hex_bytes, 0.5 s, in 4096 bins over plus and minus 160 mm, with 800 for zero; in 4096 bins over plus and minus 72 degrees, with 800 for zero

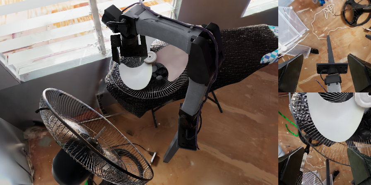R -41 579 521, -5 91 40, 99 0 12, 87. L -179 450 -317, -43 90 9, 19 0 98, 87. Camera 756, 0 85 52, 100 0 0

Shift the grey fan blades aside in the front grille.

8D69C49C477A77E875000800800800800800800000
